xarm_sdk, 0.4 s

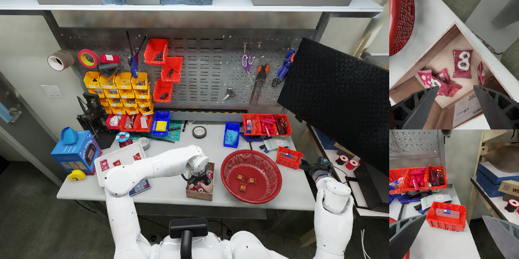R 397 -638 260, 84 -28 -47, -32 -95 0, 77. L 389 -61 127, 15 -10 -98, -60 78 -17, 48. Camera -126 -18 1120, 67 -3 -74, -6 -100 -2
right.set_servo_cartesian([396.9, -638.5, 260.1, -179.8, -61.8, -18.6])
right.set_gripper_position(850)
left.set_servo_cartesian([389.3, -61.0, 127.1, -170.1, 3.4, -141.7])
left.set_gripper_position(529)

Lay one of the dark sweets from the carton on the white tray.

right.set_servo_cartesian([396.9, -638.6, 260.3, -179.8, -61.8, -18.8])
left.set_servo_cartesian([387.9, -65.5, 117.7, -171.4, 2.9, -141.4])
left.set_gripper_position(587)
